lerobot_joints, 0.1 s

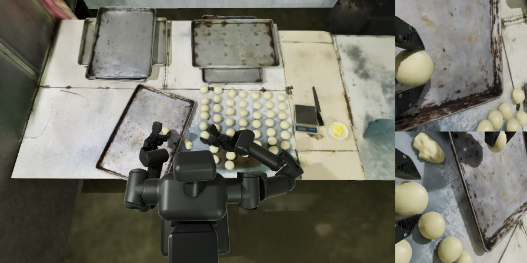R joints -20 -58 38 -138 -69 56 -18, 366 -71 58, 43 52 -74, 77 -64 0, 54. L joints 9 8 -16 -147 -52 89 -57, 386 184 64, 63 -24 -74, -35 -94 1, 55. Camera -33 -8 1274, 33 -1 -95, 0 -100 1
{"right_j1.pos": -19.6, "right_j2.pos": -57.6, "right_j3.pos": 38.4, "right_j4.pos": -137.8, "right_j5.pos": -68.6, "right_j6.pos": 55.7, "right_j7.pos": -18.3, "right_grip.pos": 50, "left_j1.pos": 8.9, "left_j2.pos": 8.0, "left_j3.pos": -15.7, "left_j4.pos": -146.8, "left_j5.pos": -51.9, "left_j6.pos": 89.3, "left_j7.pos": -57.2, "left_grip.pos": 51}

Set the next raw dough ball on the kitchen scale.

{"right_j1.pos": -19.6, "right_j2.pos": -57.6, "right_j3.pos": 38.2, "right_j4.pos": -138.0, "right_j5.pos": -68.5, "right_j6.pos": 55.4, "right_j7.pos": -18.2, "right_grip.pos": 48, "left_j1.pos": 8.9, "left_j2.pos": 7.9, "left_j3.pos": -15.7, "left_j4.pos": -146.8, "left_j5.pos": -52.0, "left_j6.pos": 89.3, "left_j7.pos": -57.2, "left_grip.pos": 49}
